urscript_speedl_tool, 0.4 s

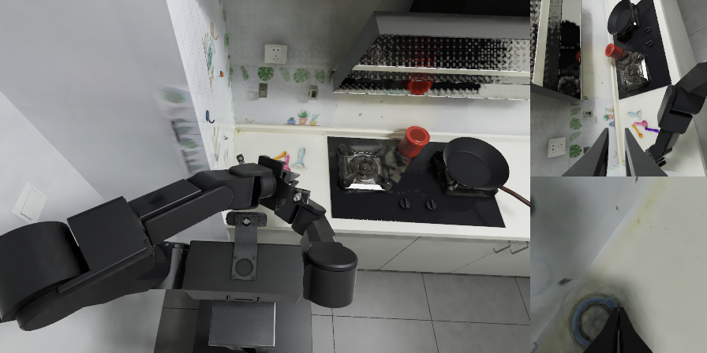R -93 1251 752, -34 71 61, 88 1 48, 1. L 73 610 356, 69 56 45, -13 72 -69, 13. Camera 1271, 1 86 51, 100 -1 0

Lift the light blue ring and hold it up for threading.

speedl(in_tool([-0.001, 0.001, 0.000, 0.00, 0.00, 0.00]), a=5) # right
rq_move(255) # right
speedl(in_tool([0.000, 0.000, 0.000, 0.00, 0.00, 0.00]), a=5) # left
rq_move(220) # left
